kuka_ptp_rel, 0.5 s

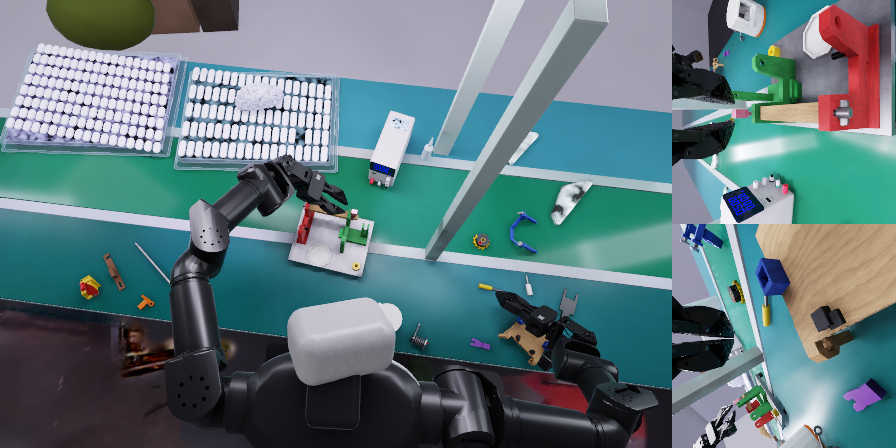R joints 30 -79 23 -72 94 18 -53, 313 -480 87, 60 63 -49, -46 77 44, 0. L joints -82 20 -111 -47 -124 7 59, 541 1 163, -13 -69 -71, 98 -20 1, 21. Camera 49 -5 1389, 34 2 -94, 5 -100 0

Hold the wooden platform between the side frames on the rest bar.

R: PTP_REL {A1 -7.00, A2 0.15, A3 5.36, A4 20.87, A5 19.48, A6 14.66, A7 -12.12}
L: GRIP(22.0)
